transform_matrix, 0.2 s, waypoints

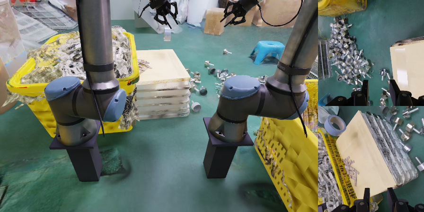R 522 -392 589, 30 58 -76, -31 -69 -65, 29. L 505 -114 582, -2 -57 -82, 0 82 -57, 35. Camera -561 5 844, 80 -4 -60, -4 -100 1
right matrix: 0.903 -0.308 0.301 0.522 -0.429 -0.691 0.581 -0.392 0.029 -0.654 -0.756 0.589; gripper: 0.029
left matrix: -1.000 0.001 -0.019 0.505 0.012 0.818 -0.575 -0.114 0.015 -0.575 -0.818 0.582; gripper: 0.035

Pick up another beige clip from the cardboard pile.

right matrix: 0.952 -0.188 0.240 0.560 -0.305 -0.623 0.720 -0.296 0.014 -0.759 -0.651 0.624
left matrix: -1.000 0.000 -0.020 0.505 0.012 0.818 -0.574 -0.114 0.016 -0.575 -0.818 0.582
